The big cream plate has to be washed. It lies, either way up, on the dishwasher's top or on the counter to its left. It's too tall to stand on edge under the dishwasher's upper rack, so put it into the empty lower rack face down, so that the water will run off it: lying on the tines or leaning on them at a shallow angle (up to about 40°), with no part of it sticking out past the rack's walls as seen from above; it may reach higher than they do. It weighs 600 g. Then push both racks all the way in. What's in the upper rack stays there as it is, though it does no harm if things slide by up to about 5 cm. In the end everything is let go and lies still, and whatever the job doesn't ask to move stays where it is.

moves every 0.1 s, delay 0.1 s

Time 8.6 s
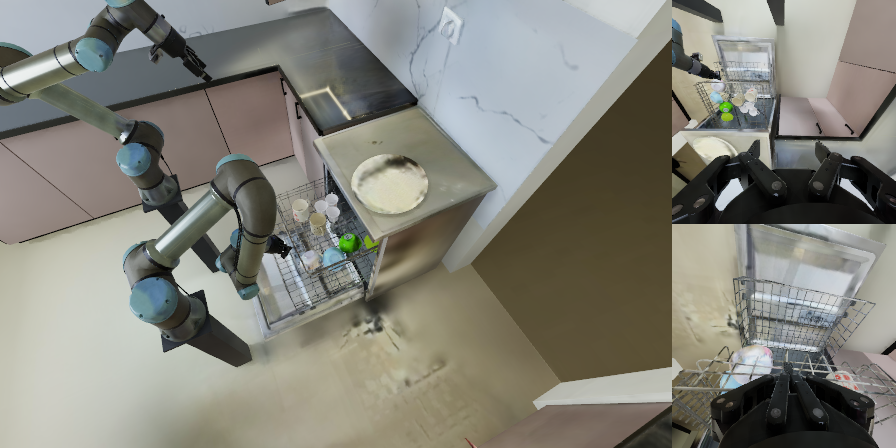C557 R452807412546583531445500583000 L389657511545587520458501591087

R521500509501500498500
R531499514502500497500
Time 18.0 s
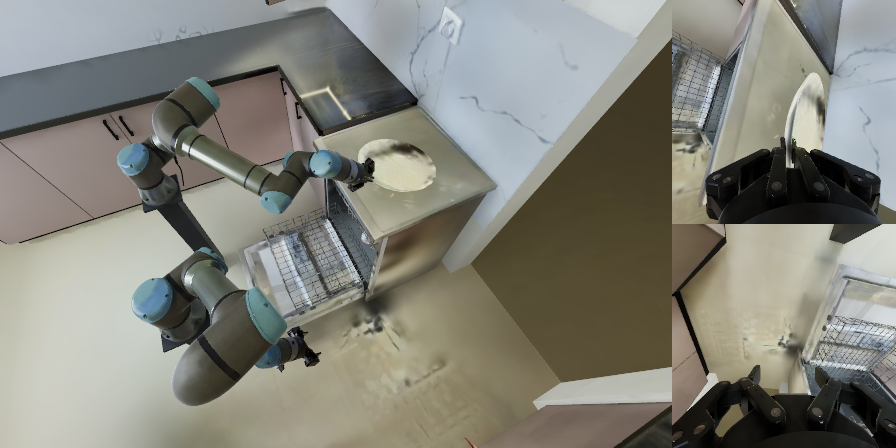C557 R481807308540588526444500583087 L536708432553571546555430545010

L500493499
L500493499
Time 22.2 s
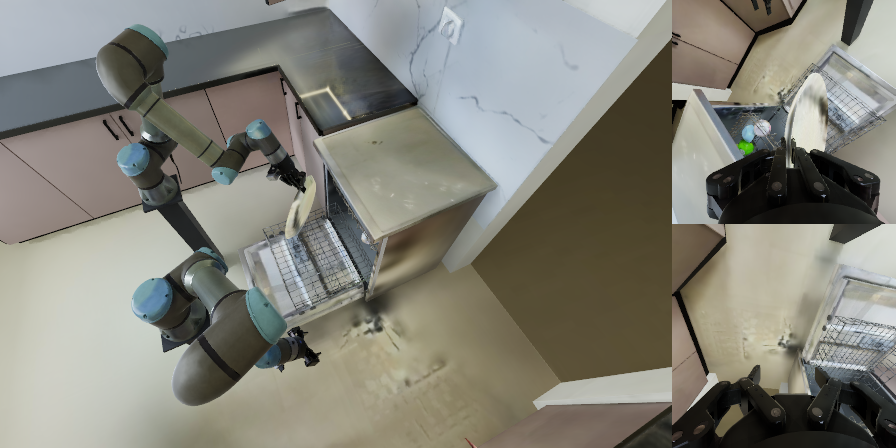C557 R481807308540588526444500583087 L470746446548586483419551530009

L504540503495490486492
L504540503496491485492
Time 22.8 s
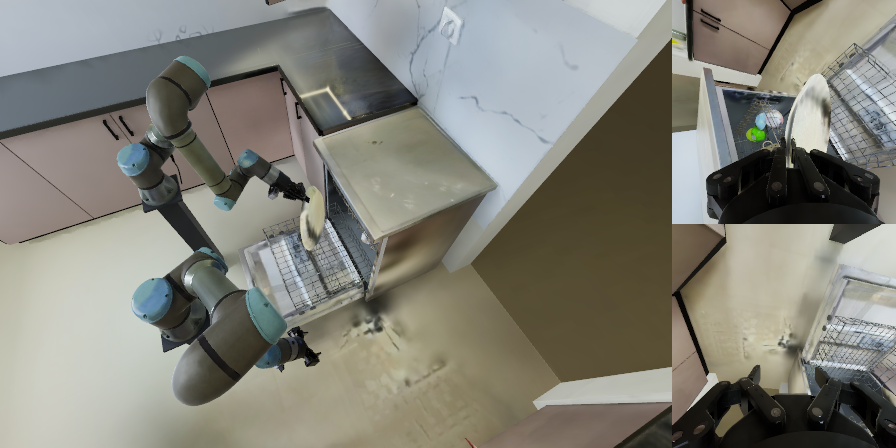C557 R481807308540588526444500583087 L473769448576564489437577510008

L503554504498489482492
L503557504498488481492
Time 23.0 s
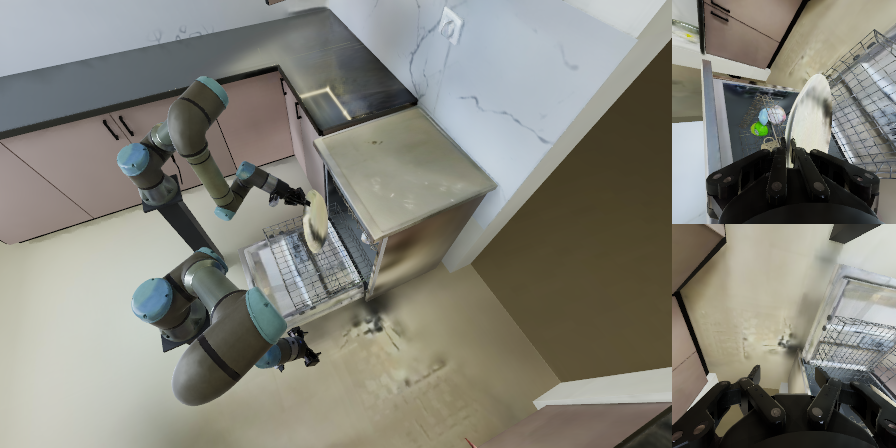C557 R481807308540588526444500583087 L474779449584554494446584504008

L502566505500487480492
L501570505500487479492
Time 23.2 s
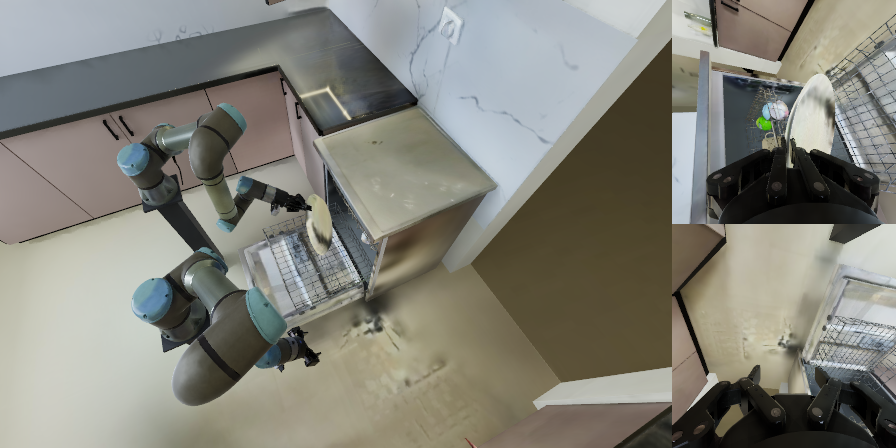C557 R481807308540588526444500583087 L475787450589546499454589501008

L499574504501487480492
L498573503501487481492
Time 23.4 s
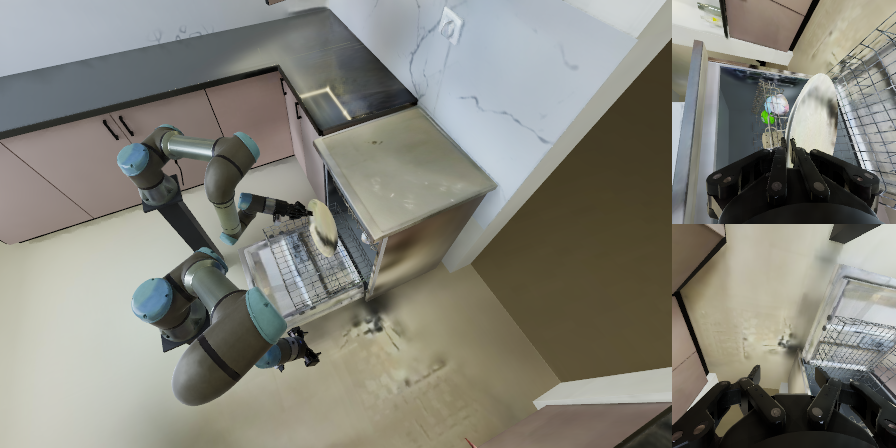C557 R481807308540588526444500583087 L475800451594533507467594498008

L497563502502489486492
L497553502502491489492
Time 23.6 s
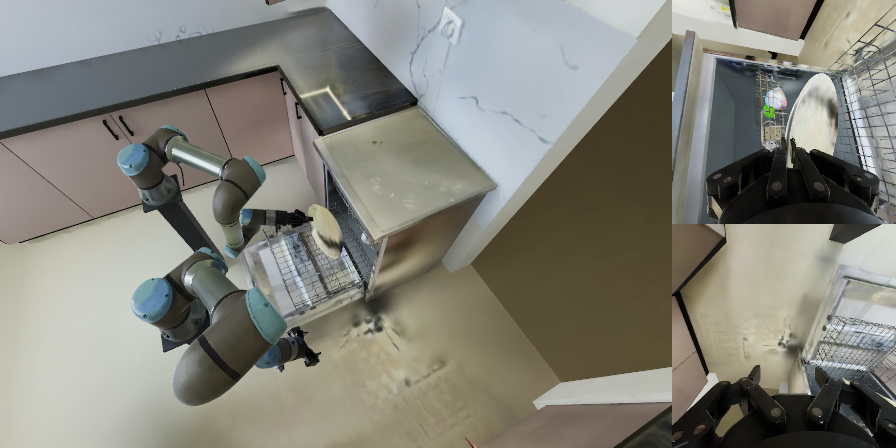C557 R481807308540588526444500583087 L475814451596521516479598496008

L497535501502495493492
L498525501501497495492
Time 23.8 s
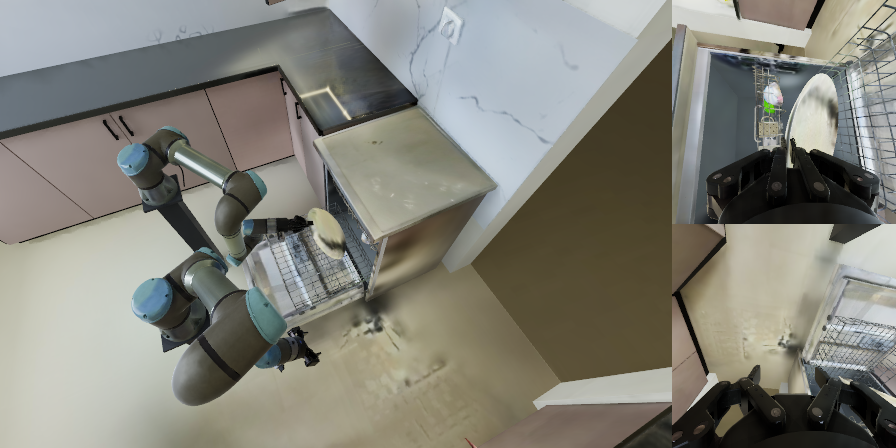C557 R481807308540588526444500583087 L474819452597517520483598496008

L499512500
L499506500
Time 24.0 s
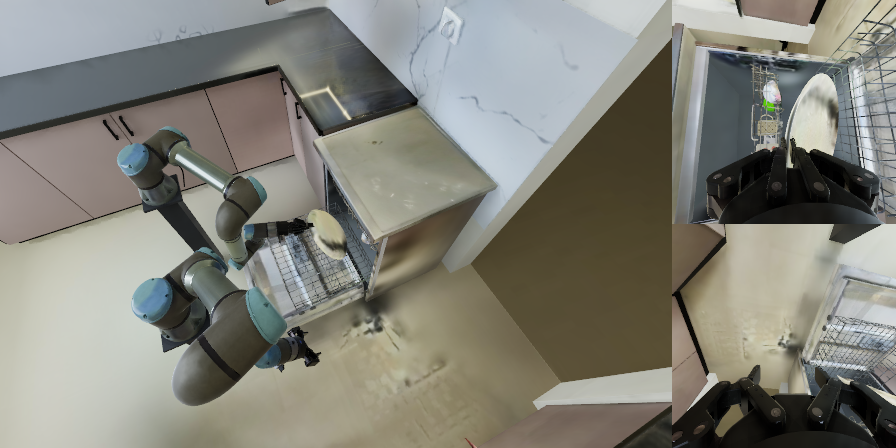C557 R481807308540588526444500583087 L474822452597515521485599496008

L499503500
L499503500
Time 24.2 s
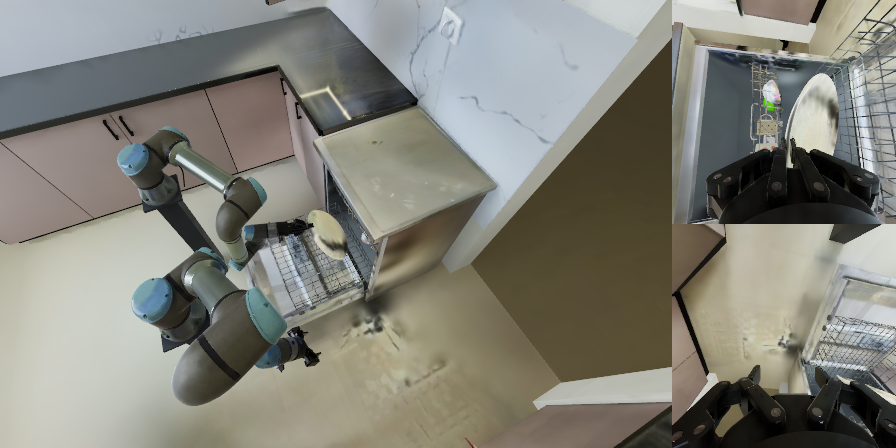C557 R481807308540588526444500583087 L474822452597515521485599496008

L499502500
L499503500
L499502500
L499502500
hold
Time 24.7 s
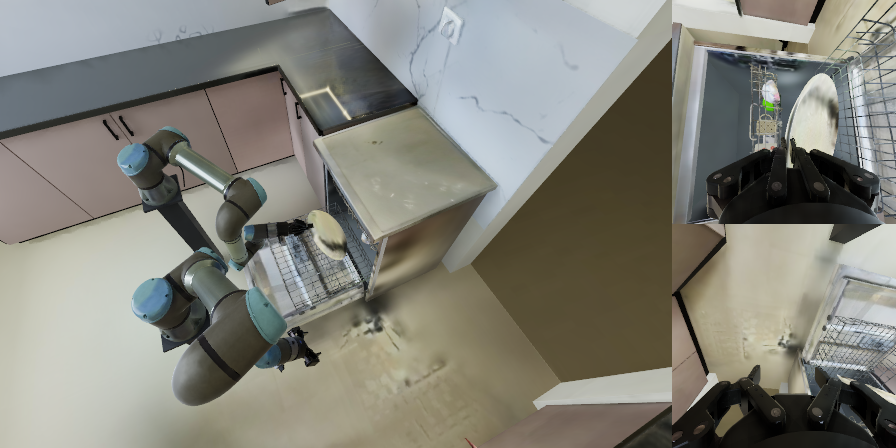C557 R481807308540588526444500583087 L474822452597516520485599497008

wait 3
L500502500
L500503500
L500508500
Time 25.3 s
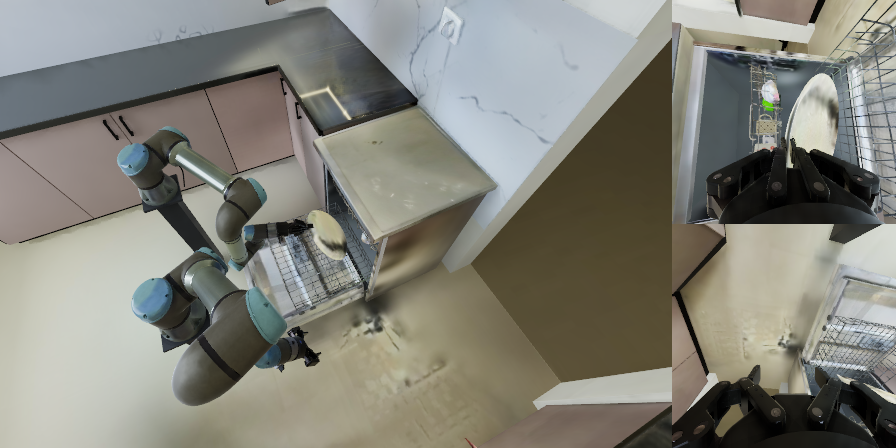C557 R481807308540588526444500583087 L474823452597516520485599497008

L501511500
L499517500
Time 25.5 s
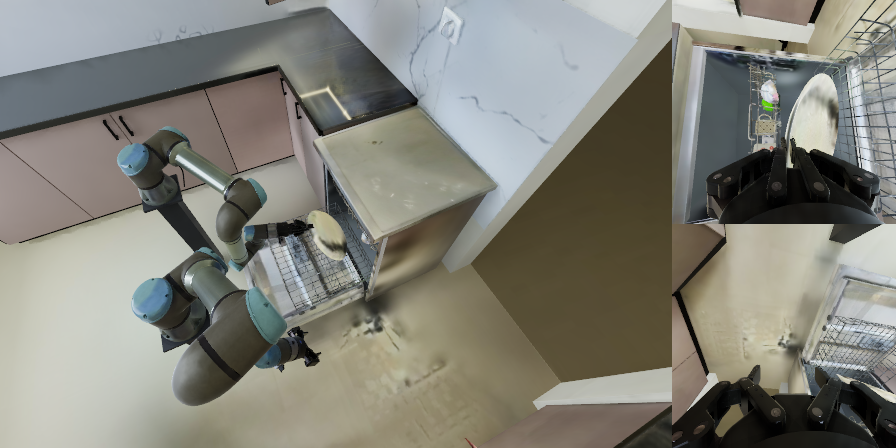C557 R481807308540588526444500583087 L474825452597516520485599497008

L497519499
L490523498500500502492
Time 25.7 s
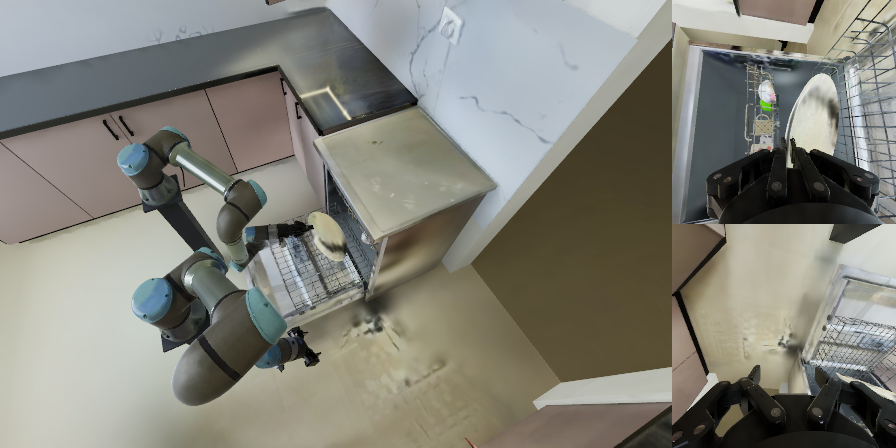C557 R481807308540588526444500583087 L474828452597516520485599497008

L485524497
L478526496499500504492
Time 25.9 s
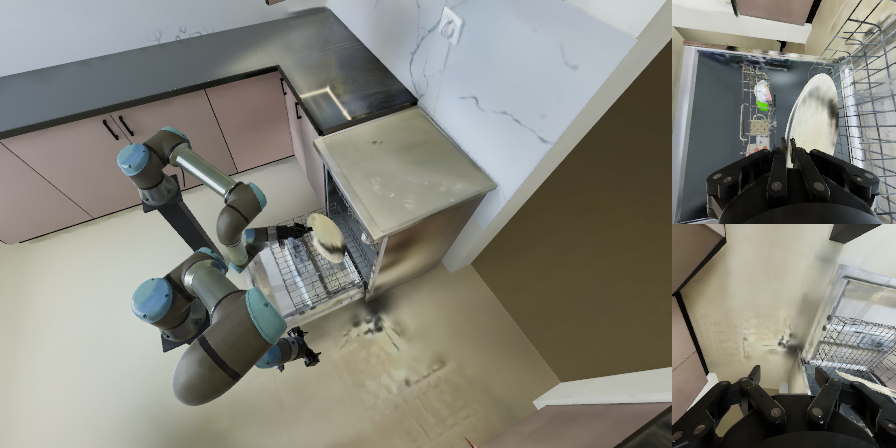C557 R481807308540588526444500583087 L471832451596517520483599497008

L475528495499500504492
L475528494499500505514
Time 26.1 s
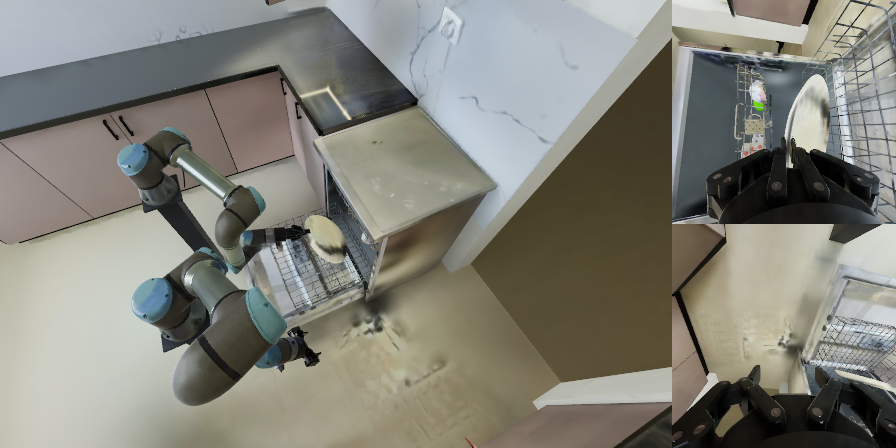C557 R481807308540588526444500583087 L467837450596519520481598496009

L477528495499500505500
L480526496499500505512
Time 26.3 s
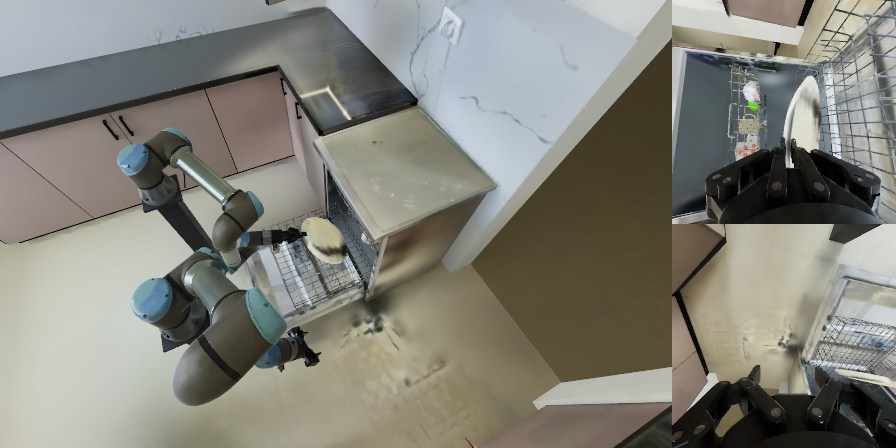C557 R481807308540588526444500583087 L463842449595522520478597495016

L481525497499500505505
L484523497499500505509
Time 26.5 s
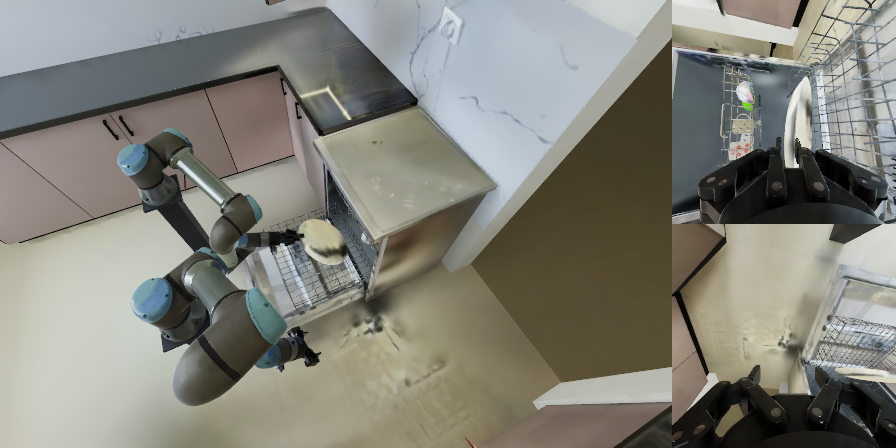C557 R481807308540588526444500583087 L459846448595525520475597495022

L486521497499500506509
L489519498499499506516
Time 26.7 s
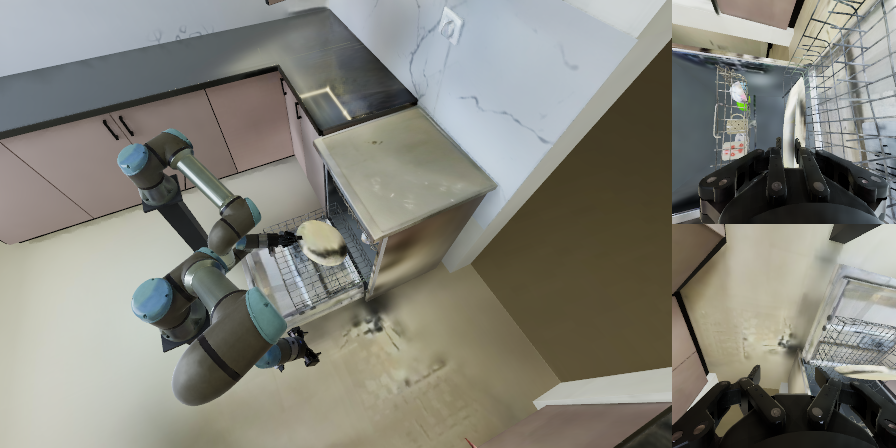C557 R481807308540588526444500583087 L456851448593530519471595494030

L490518499499499506508
L492516499499500505511
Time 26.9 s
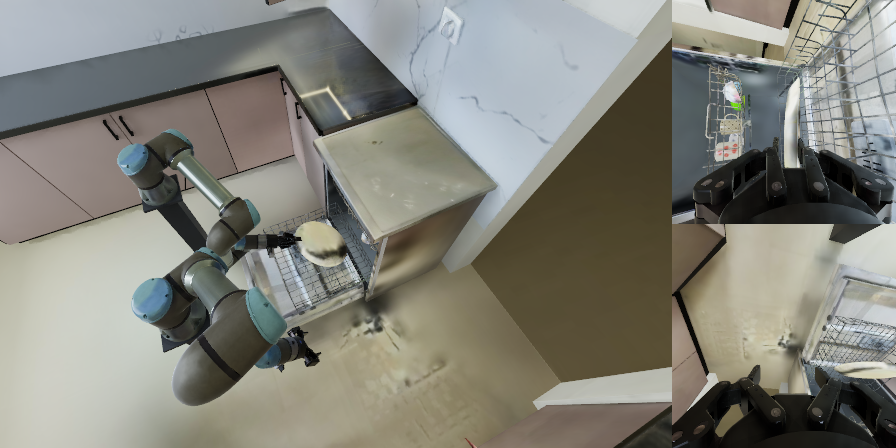C557 R481807308540588526444500583087 L455854447593532520468595493037

L493515499499500505505
L494514499499500505508
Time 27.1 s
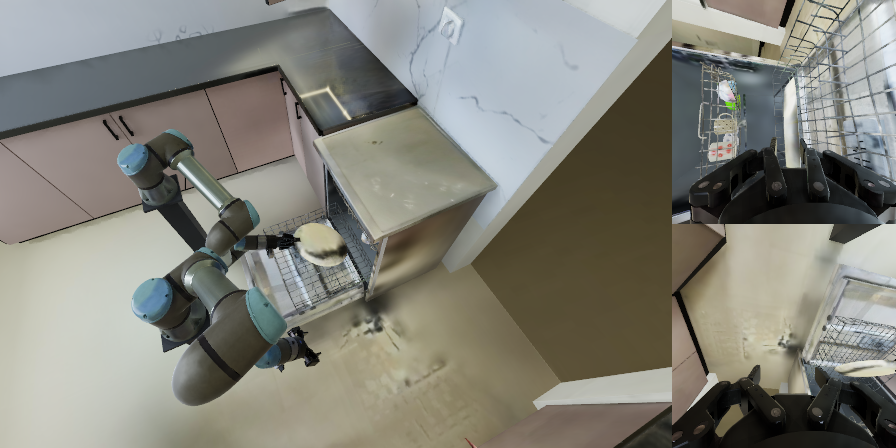C557 R481807308540588526444500583087 L453856447592535519466594493041

L494514499499500504500
L492512499499500504507
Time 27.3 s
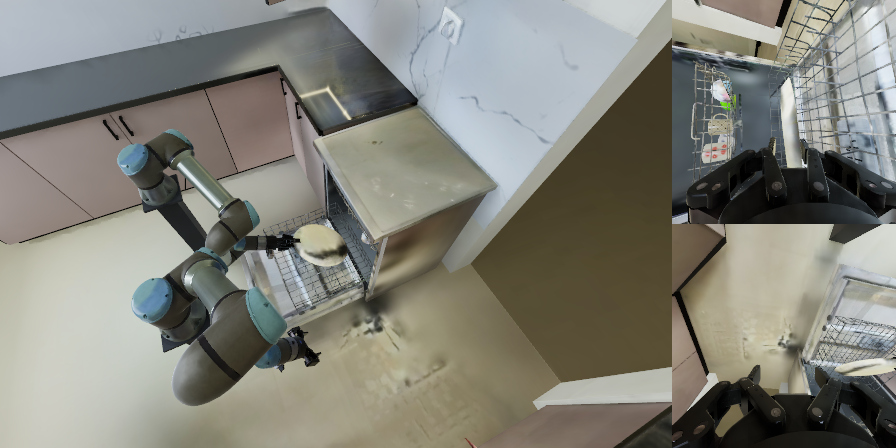C557 R481807308540588526444500583087 L452859447591538519463593492045

L490510498499500504500
L482502496499500506500
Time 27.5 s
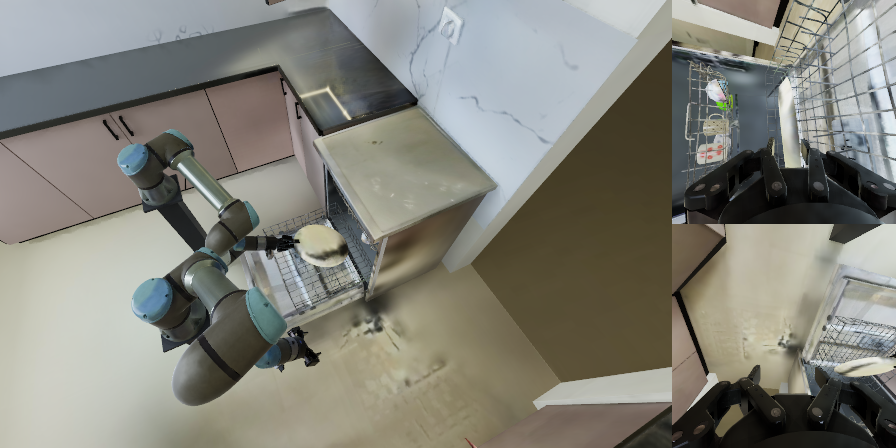C557 R481807308540588526444500583087 L450861447590540519461592492049

L477495494499500506500
L467491495498501509493
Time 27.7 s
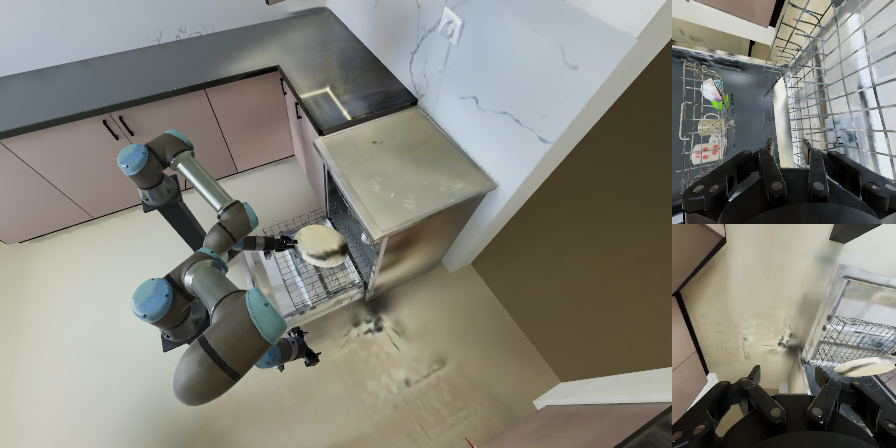C557 R481807308540588526444500583087 L445860446587545518456589491049

L463492497498502512493
L453495501497505520476
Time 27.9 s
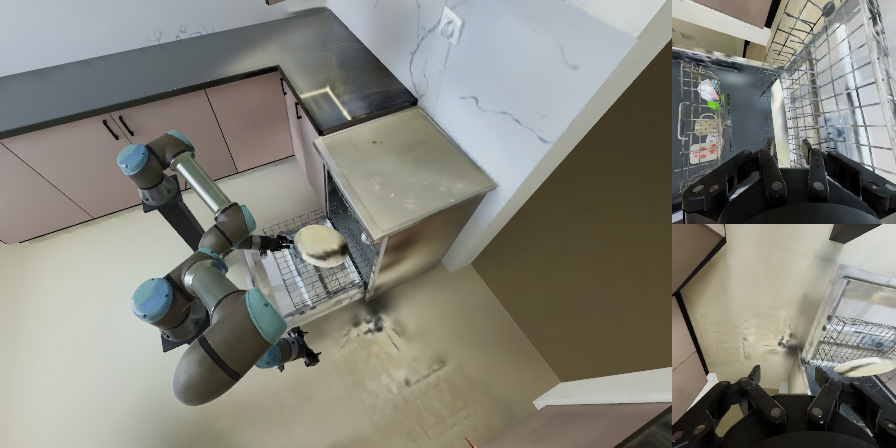C557 R481807308540588526444500583087 L439859446585550517451586491043

L448498503496506524482
L442500507495507528467
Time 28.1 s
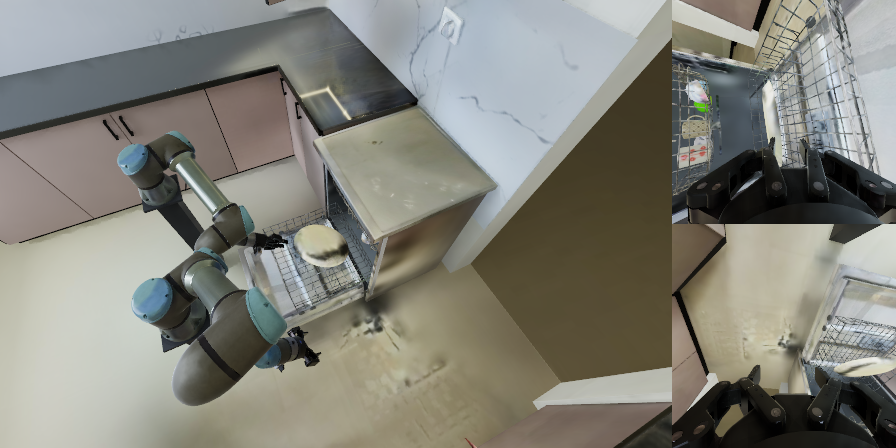C557 R481807308540588526444500583087 L430858446577563513438578492027

L442500507496506527481
L446511503496505526475
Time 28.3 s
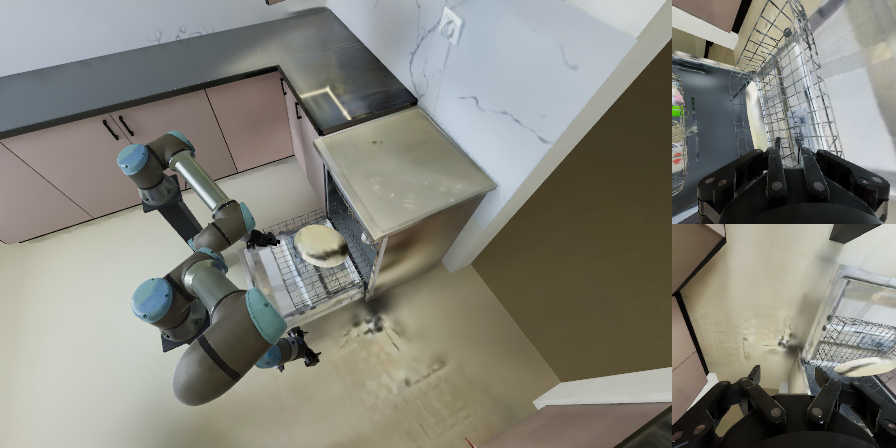C557 R481807308540588526444500583087 L419859448565576508425565493010

L450523499497504524490
L463538494497502519492
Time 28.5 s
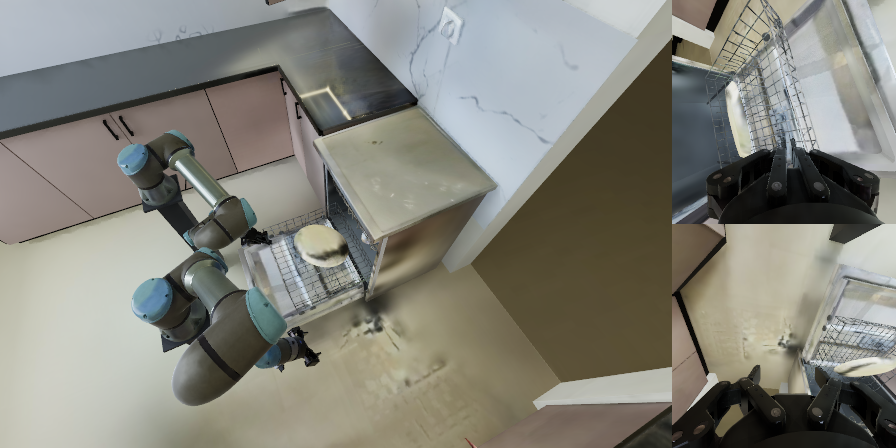C557 R481807308540588526444500583087 L408864447550587504414550494001

L472544493499501515500
L490538496499500508500
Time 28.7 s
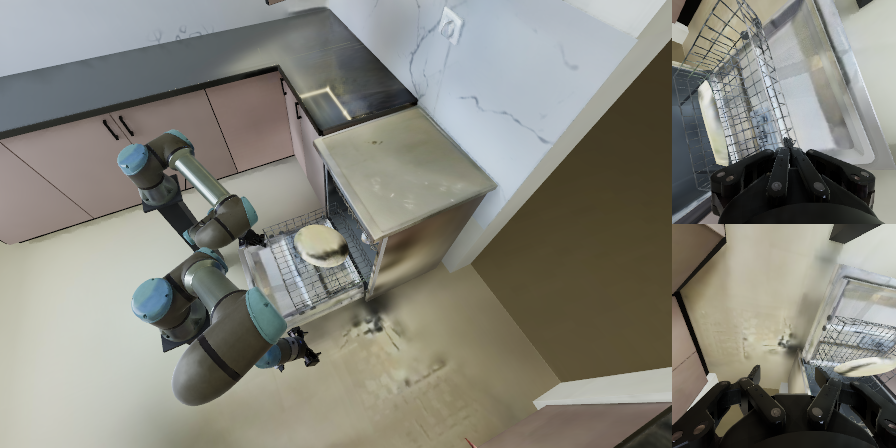C557 R481807308540588526444500583087 L404870446544590503410544494000

L499527500500500504500
L505514503
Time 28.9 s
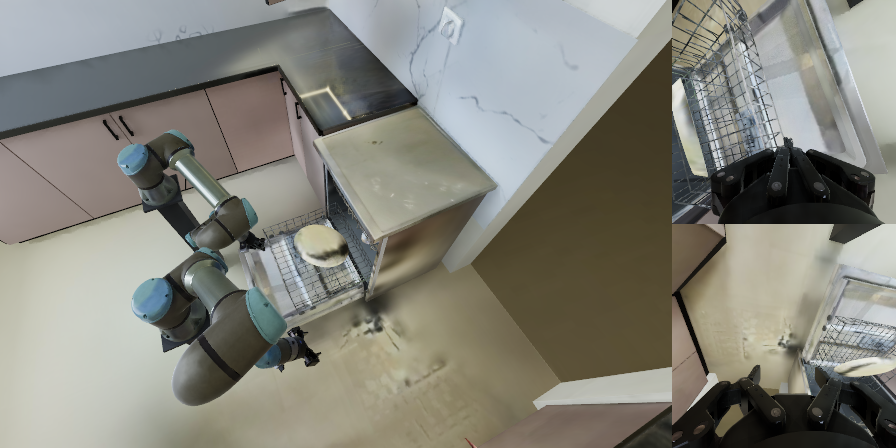C557 R481807308540588526444500583087 L404876446541591503409541494000

L503510503
L501504502
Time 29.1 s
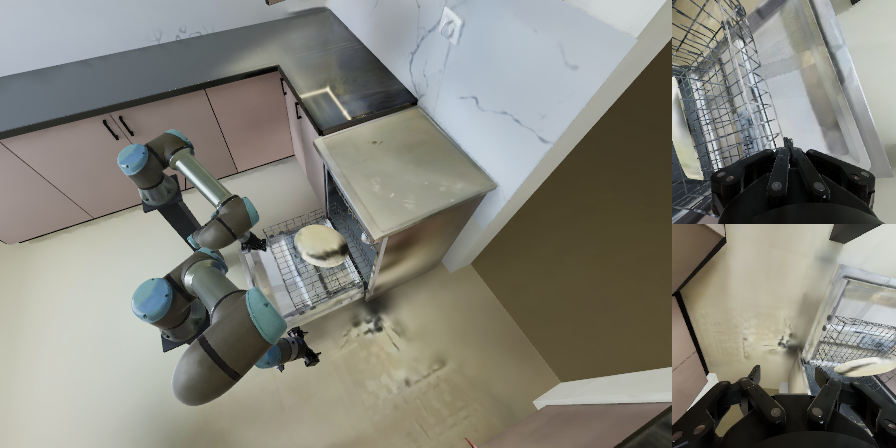C557 R481807308540588526444500583087 L404877446541591503409541494000

L501502501
hold
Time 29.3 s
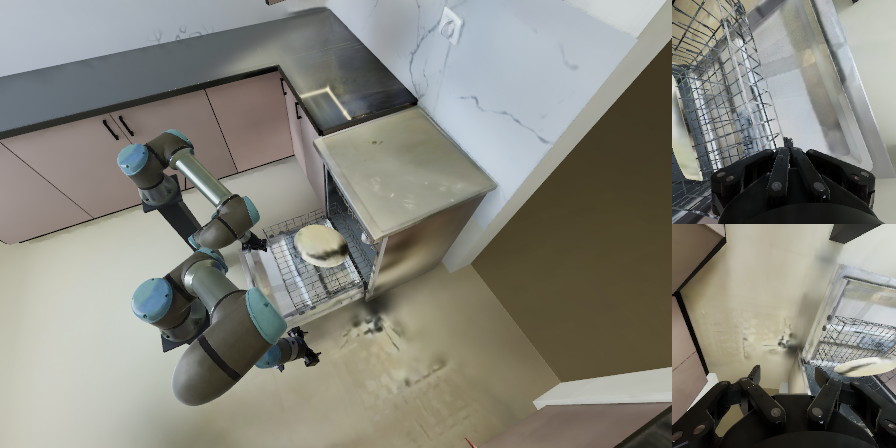C557 R481807308540588526444500583087 L405878447541591503409541494000

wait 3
L501500501
L503500501
L507500503
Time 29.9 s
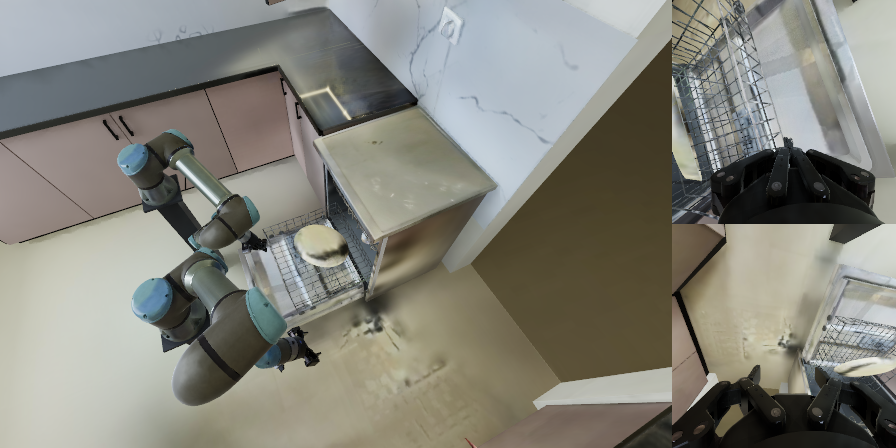C557 R481807308540588526444500583087 L405878447540591503409540494000

L510500503
L512500505
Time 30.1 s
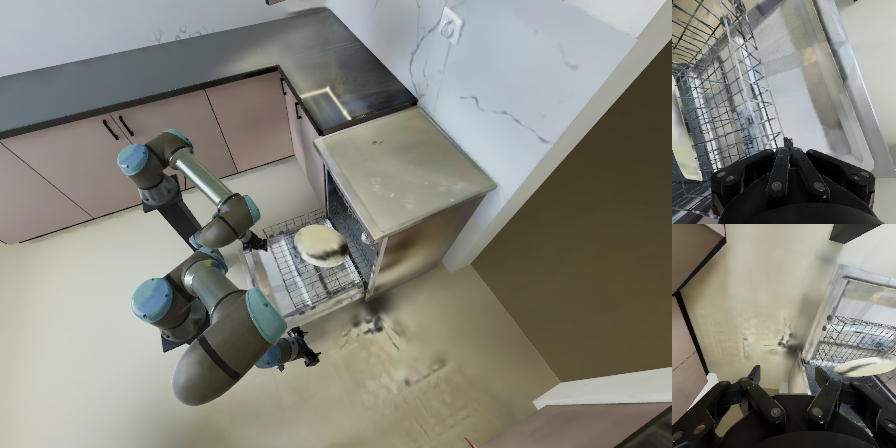C557 R481807308540588526444500583087 L407878448540591503409540494000

L513500505500500499500
L519500507500499498500
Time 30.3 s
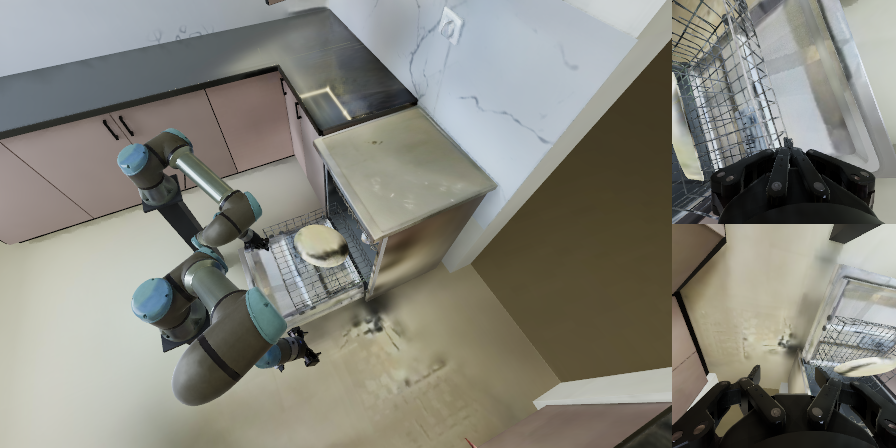C557 R481807308540588526444500583087 L408878449540591503409541494000

L524499509
L534499512500499496500
